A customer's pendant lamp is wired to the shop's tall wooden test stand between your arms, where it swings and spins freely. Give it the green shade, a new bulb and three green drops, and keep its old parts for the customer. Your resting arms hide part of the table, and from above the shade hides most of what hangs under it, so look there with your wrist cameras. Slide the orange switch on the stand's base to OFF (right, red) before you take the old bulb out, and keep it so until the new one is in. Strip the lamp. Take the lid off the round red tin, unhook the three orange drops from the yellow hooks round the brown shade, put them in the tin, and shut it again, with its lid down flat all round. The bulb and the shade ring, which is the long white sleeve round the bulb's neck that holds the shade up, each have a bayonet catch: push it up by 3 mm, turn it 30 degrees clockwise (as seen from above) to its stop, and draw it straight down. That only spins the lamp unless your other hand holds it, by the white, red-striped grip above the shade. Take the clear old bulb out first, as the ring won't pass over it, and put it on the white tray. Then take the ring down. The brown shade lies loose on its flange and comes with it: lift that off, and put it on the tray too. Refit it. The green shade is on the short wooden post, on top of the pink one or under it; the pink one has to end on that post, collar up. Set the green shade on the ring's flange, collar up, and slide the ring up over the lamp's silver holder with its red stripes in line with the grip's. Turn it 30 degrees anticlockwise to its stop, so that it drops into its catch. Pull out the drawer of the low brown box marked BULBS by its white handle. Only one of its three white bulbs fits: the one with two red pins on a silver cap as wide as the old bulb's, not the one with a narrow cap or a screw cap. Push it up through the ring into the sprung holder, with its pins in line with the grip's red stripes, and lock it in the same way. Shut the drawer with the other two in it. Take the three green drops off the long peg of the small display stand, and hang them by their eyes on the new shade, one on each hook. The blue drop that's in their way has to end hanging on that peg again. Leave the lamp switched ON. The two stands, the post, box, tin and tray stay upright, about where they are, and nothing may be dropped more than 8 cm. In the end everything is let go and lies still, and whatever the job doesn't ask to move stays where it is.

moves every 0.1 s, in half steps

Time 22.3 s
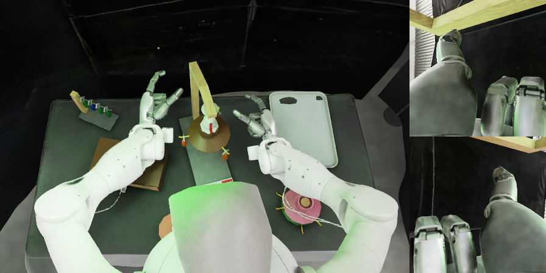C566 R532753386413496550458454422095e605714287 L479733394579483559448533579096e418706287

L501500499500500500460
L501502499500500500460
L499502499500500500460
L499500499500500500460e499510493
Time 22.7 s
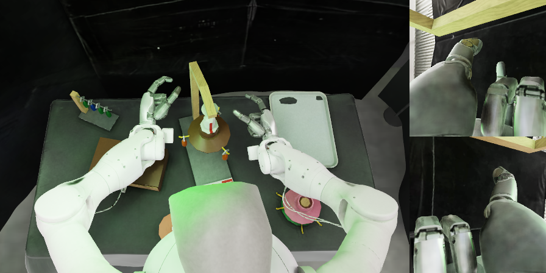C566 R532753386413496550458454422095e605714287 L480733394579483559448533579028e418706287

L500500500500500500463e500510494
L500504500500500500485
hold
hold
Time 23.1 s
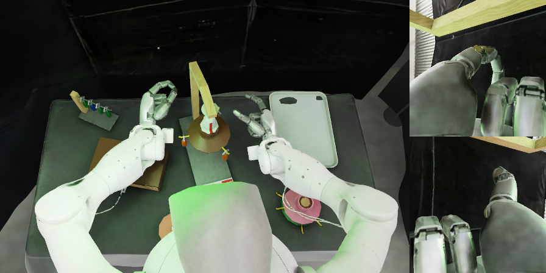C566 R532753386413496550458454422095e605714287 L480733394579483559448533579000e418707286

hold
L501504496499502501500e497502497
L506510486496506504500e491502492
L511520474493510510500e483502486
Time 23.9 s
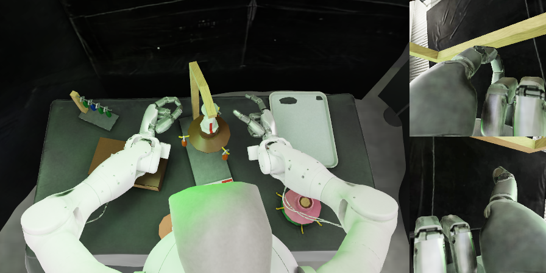C566 R532753386413496550458454422095e605714287 L485743380589505545456531584000e411708279

L502544432489518531500e464496462
L497542432492516531500e466492461
L494540435493514533500e469492463
L490536442496512533500e473492465
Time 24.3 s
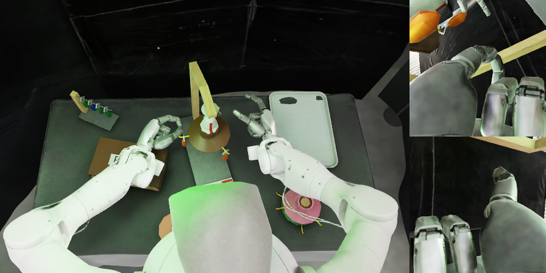C566 R532753386413496550458454422095e605714287 L485751366590529533460526588000e404706271

L487530448496510530500e476490468
L486522458496506524500e479490473
L487514470499504518500e486492480
L491508483500502511500e491496489
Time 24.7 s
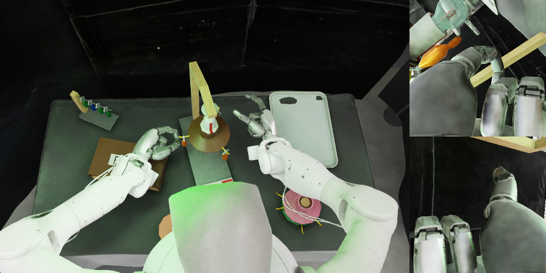C566 R532753386413496550458454422095e605714287 L483755358585544528460521589000e400704267

L494504494e497498494
L497500500
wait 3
L503504497501502501500e501502499
L514510486501508504500e503508497
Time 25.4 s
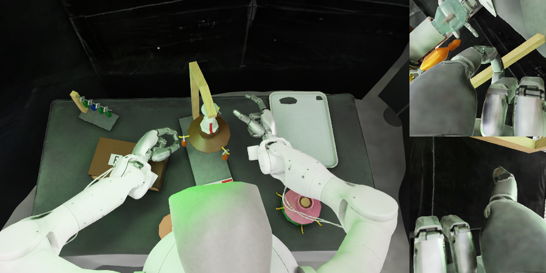C566 R532753386413496550458454422095e605714287 L483756357585546527461520590000e400705266

L531522469501516510500e504514496
L539532454503522514500e507520493
L545538443503526517500e507524490
L548546435503528520500e508526489
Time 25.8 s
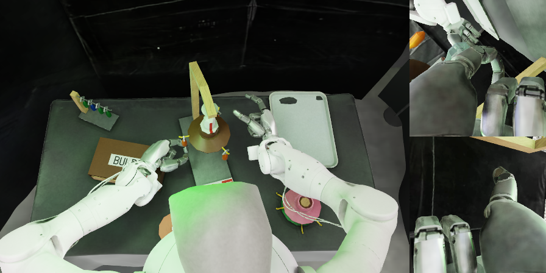C566 R532753386413496550458454422095e605714287 L491763346582555513475514596000e401709264

L546550430506530523500e511530486
L542552429506532525500e511532483
L536552432506530525500e511530480
L528548438507526524500e511528480
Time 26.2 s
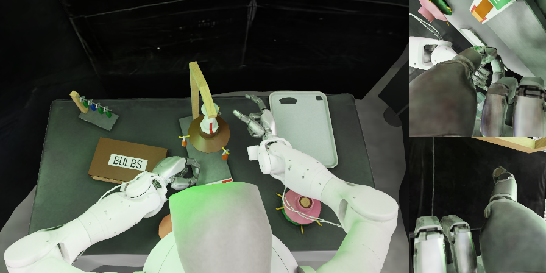C566 R532753386413496550458454422095e605714287 L499774332572570499496506600000e403715261

L522544443507522524500e510526479
L515538453509518523500e508522480
L510532462507514518500e507518484
L507524473504510513500e507514487
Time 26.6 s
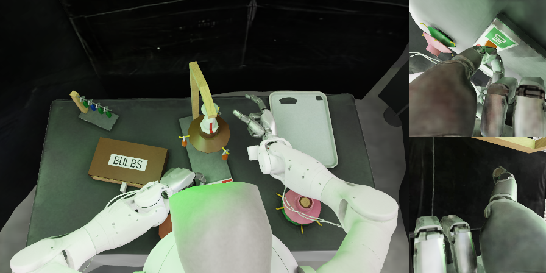C566 R532753386413496550458454422095e605714287 L502782322560580495508500600000e405719257

L503514486503506508500e504508493
L500504494e500502497
hold
hold
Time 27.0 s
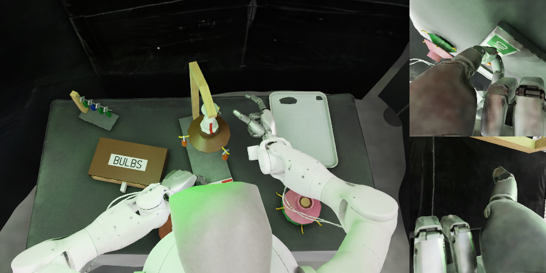C566 R532753386413496550458454422095e605714287 L502783321557582495510500599000e406721257

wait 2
L526504508e517516511
L574510522e553540532
L586506523e560542536
L550500510e533520518
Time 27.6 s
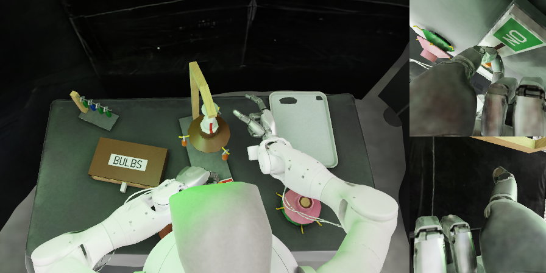C566 R532753386413496550458454422095e605714287 L514784325557582495509499600000e413726261

L514498500
L503498497
hold
L503500497
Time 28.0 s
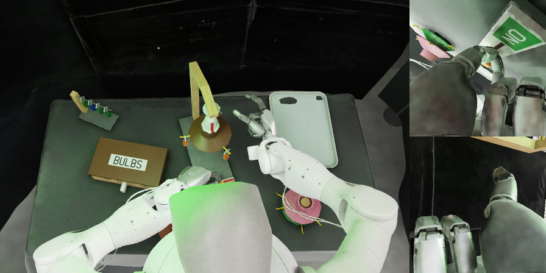C566 R532753386413496550458454422095e605714287 L514784325557582495510499600000e413726261

L503500497
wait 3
L487480493500502497540
L472462489500502497540
L463458492500500500525
L460460492500498503506
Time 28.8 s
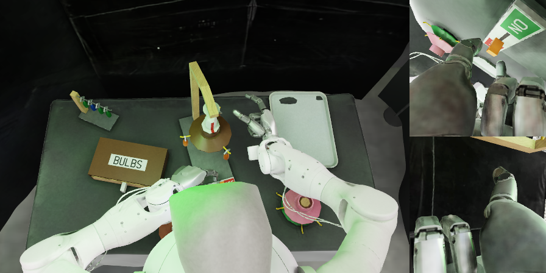C566 R532753386413496550458454422095e605714287 L509777323558581494511499599039e408722259

L475478497
L490496501
hold
hold
L499500499500500500507
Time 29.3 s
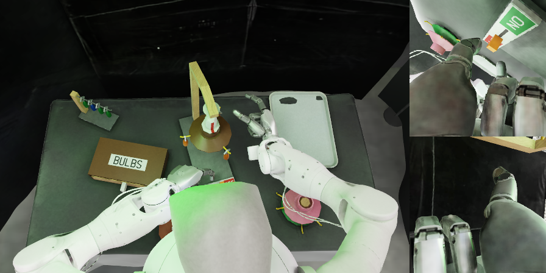C566 R532753386413496550458454422095e605714287 L507775322558582495510499599041e406720258

L497500497500500500507
hold
hold
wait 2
L497496494499502496500e499502490
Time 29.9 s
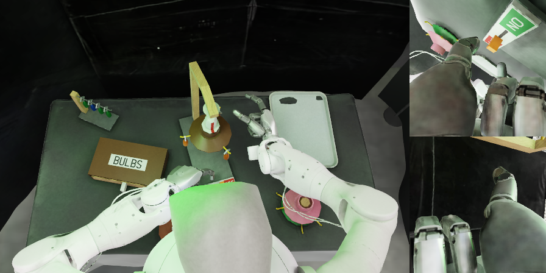C566 R532753386413496550458454422095e605714287 L507775322558581494510499599046e406720257

L489490480497504489500e491506463
L476486462494506483500e484506436
L460486449493508482500e481500420
L453484445494510483500e480492418
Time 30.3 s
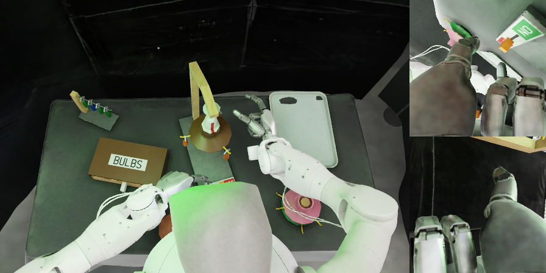C566 R532753386413496550458454422095e605714287 L501771314568573488516501599046e403720245

L456488451496510487500e484488431
L470494468499506493500e490490456
L487498485e494494483
L497500497
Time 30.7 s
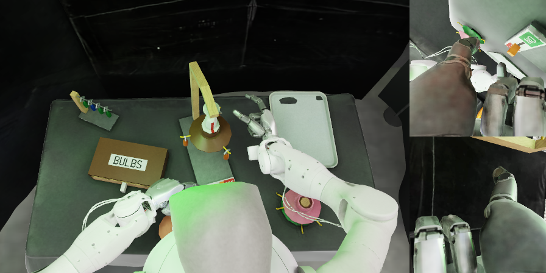C566 R532753386413496550458454422095e605714287 L496769309570570485519501598046e401719236

hold
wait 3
L499498496e500500494
L490494485500502497500e500500477
L479492473501504496500e501498456
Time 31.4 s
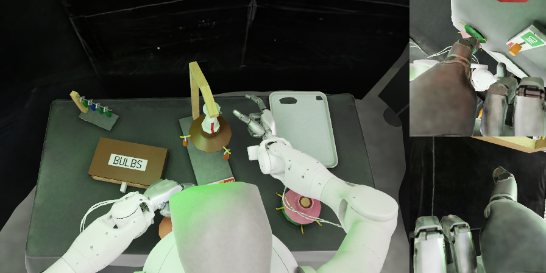C566 R532753386413496550458454422095e605714287 L494768307571569485521500598046e401718232

L467492462503506494500e502494441
L456494451503506497500e501486431
L446498444501508501500e501478425
L443500441500508503500e501472431
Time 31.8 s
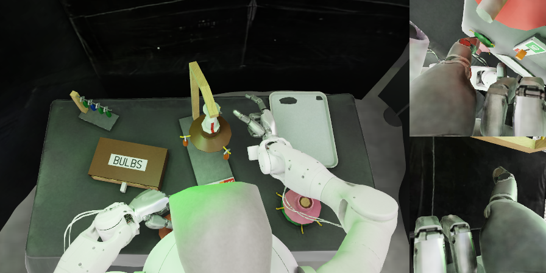C566 R532753386413496550458454422095e605714287 L484767297571568483526498597046e401715219

L449500444499508504500e501470439
L457502452497508506500e501472453
L473502470499504504500e501482473
L491500489e500492489
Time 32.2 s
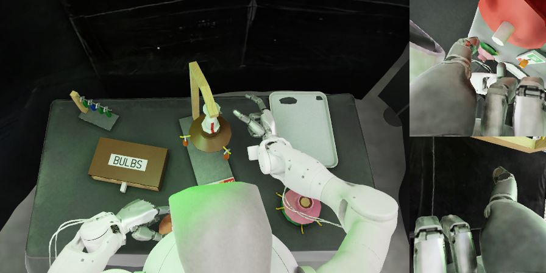C566 R532753386413496550458454422095e605714287 L476767289568570479530499595046e401711210

hold
hold
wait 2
L506520500e506510503
L521556496e517532508
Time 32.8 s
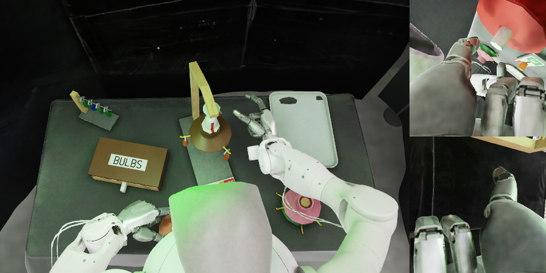C566 R532753386413496550458454422095e605714287 L477770288568570479530499595046e402712211

L525560494e518536510
L516526498e509518506
L504504501
hold
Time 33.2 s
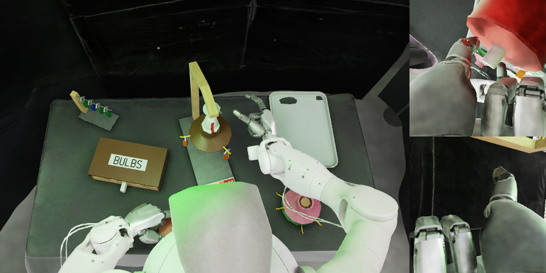C566 R532753386413496550458454422095e605714287 L480776288568570479530499595046e404716212

hold
hold
L500500500500500500462
L500500500500500500462
L500500500500500500487
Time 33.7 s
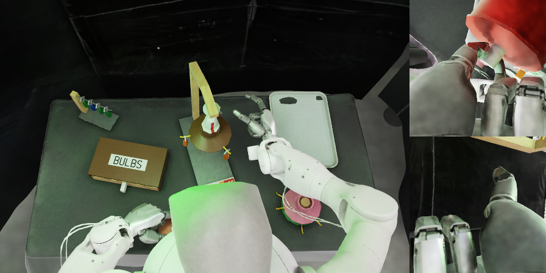C566 R532753386413496550458454422095e605714287 L480776288568570479530499595017e404716212

L499500499500500500494
L500500500500500500494
L500500500500500500494
L500474500
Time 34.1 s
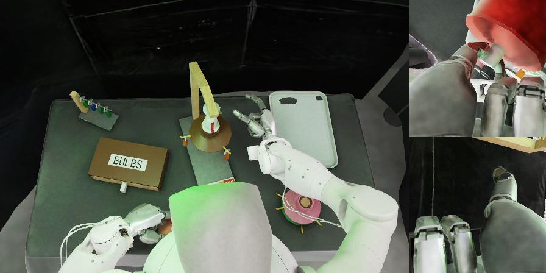C566 R532753386413496550458454422095e605714287 L480775288568570479530499595017e404715212

L500448500
L499468499
L500494497e490490504
Le494494506
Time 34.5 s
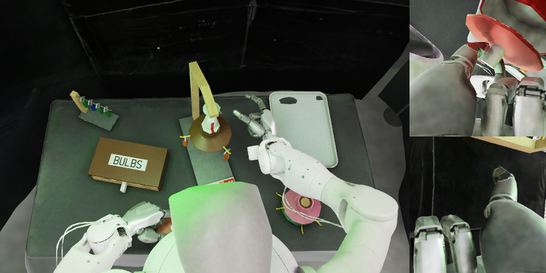C566 R532753386413496550458454422095e605714287 L480770288568570479530499595017e401712211

hold
hold
hold
L470506510501494499490e494490500
L400518533506482497490e482466499
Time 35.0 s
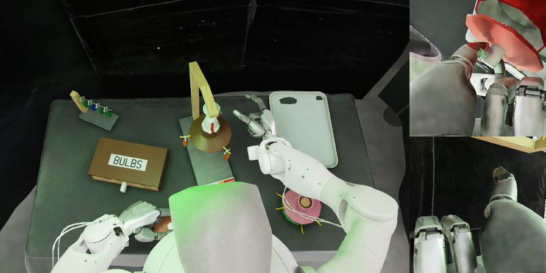C566 R532753386413496550458454422095e605714287 L474770290570570483526498597017e400710212

L348520546511476500490e473450502
L373510535513482501490e480460503
L445504513506492503490e492482500
L490502501
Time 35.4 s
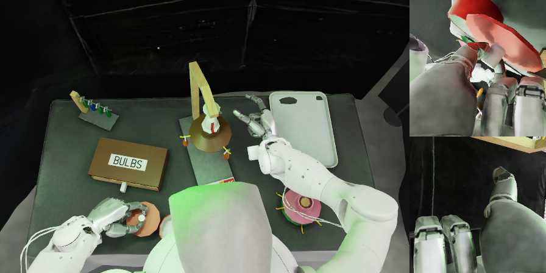C566 R532753386413496550458454422095e605714287 L454772296570571495515492598017e397704212

hold
hold
hold
L484530490496488499490e504504493
L453586468489466497490e513508479
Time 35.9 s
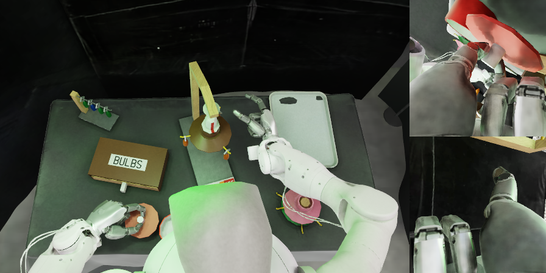C566 R532753386413496550458454422095e605714287 L451778294571571499507494600017e398704211

L447596457484462499490e515510476
L474548475492482500490e508504486
L496508496
hold
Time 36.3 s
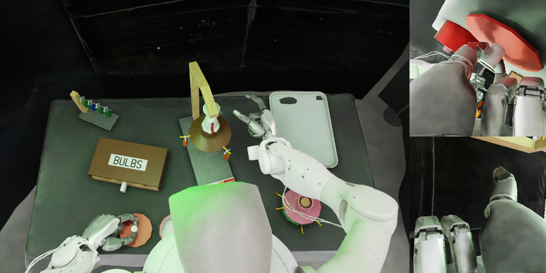C566 R532753386413496550458454422095e605714287 L446787290571571504495499600017e399705208

hold
hold
L500500500500500500527
L500500500500500500527
L500500500500500500518
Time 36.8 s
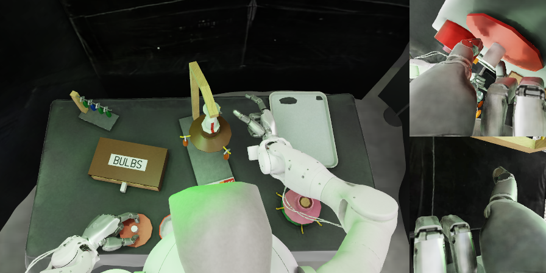C566 R532753386413496550458454422095e605714287 L446787290571570504495499600038e399705208

hold
hold
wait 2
L497484500
L493468499
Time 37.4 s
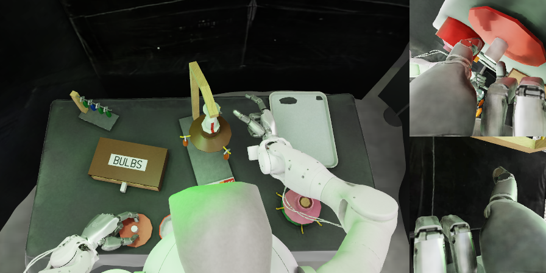C566 R532753386413496550458454422095e605714287 L446784290571570504495499600040e398703208

L489460497
L489452497
L494474497e486466506
L499498496e490484510
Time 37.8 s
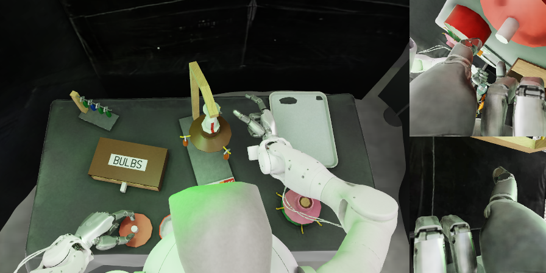C566 R532753386413496550458454422095e605714287 L444777290571570504495499600040e396696207

hold
hold
hold
hold
R501500499500500500460
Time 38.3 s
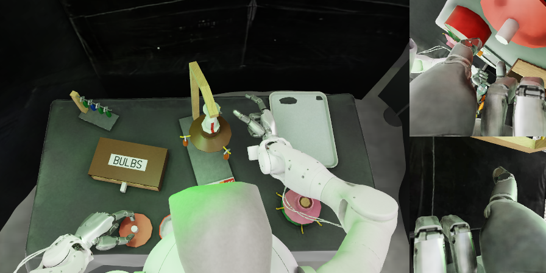C566 R532753385413496550458454422082e606714287 L444777290571570504495499600040e396696208

R500500497500500500460
R500500497500500500472
R500500500500500500490
hold
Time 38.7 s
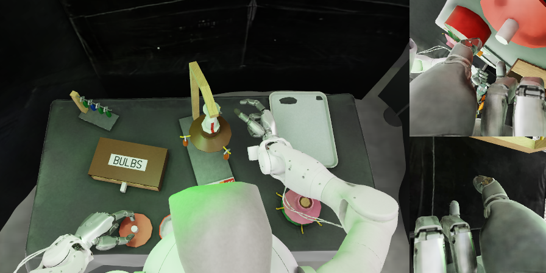C566 R532753385413496550458454422042e606714287 L444777290571570504495499600040e396696208

hold
hold
R501500490501498499500e506500494
R501498467506492494500e520502480
R504494439511486491500e537502463
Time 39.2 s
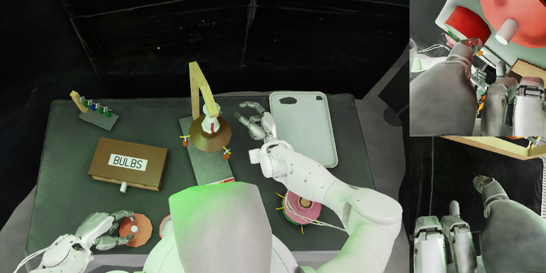C566 R531752380411497545460458419042e609714283 L444777290571570504495499600040e396696208

R508490415514482489500e549500447
R508480398518480484500e556494437
R506474391521478481500e556486435
R505468392523478483500e552480436
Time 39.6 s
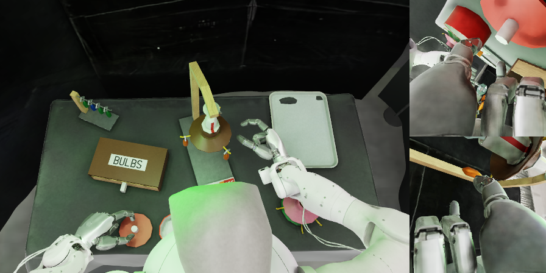C566 R532747358405502530470475408042e620712271 L444777290571570504495499600040e396696208

R502468404521480484500e542478443
R501474422518484487500e532480456
R501484453511490491500e520486474
R500494483504496496500e507494490
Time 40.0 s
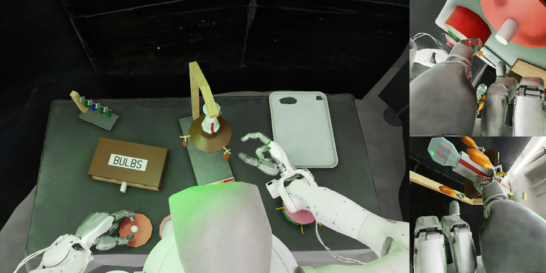C566 R532742344402507521479488403042e626709263 L444777290571570504495499600040e396696208

hold
hold
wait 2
R496498482506500497500e504502487
R487490445518500490500e510504467
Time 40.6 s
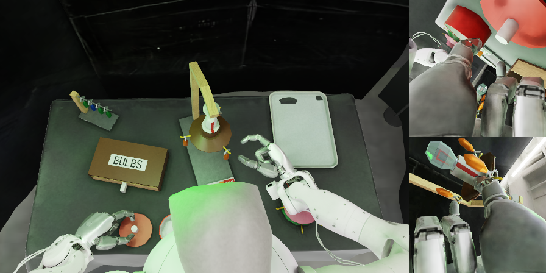C566 R530741340402508521479493403042e626709261 L444777290571570504495499600040e396696208

R488486438521502490500e511502463
R497494472510502496500e507500482
R501500496
hold
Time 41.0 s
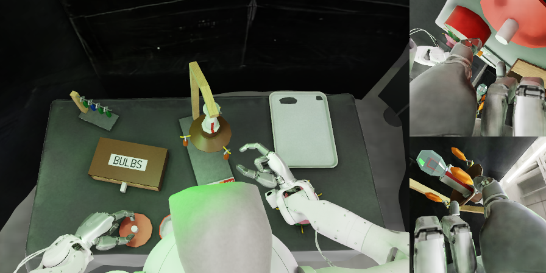C566 R530740334403510522478500402042e627710258 L444777290571570504495499600040e396696208

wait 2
R477502506e490514510
R436506516e469538531
R428502516e463540537
R462498507e482520519
